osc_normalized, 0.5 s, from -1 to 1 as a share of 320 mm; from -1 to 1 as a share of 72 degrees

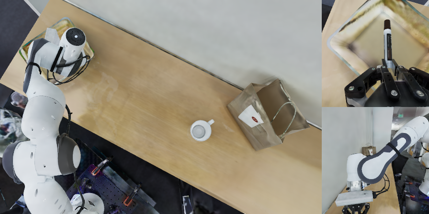R 462 544 102, -22 37 -90, 87 50 -1, 18. Camera 434 -80 1408, 10 10 -99, 65 -76 -1

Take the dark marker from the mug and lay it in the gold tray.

[0.011, 0.026, -0.145, 0.000, 0.000, 0.000, 1.00]
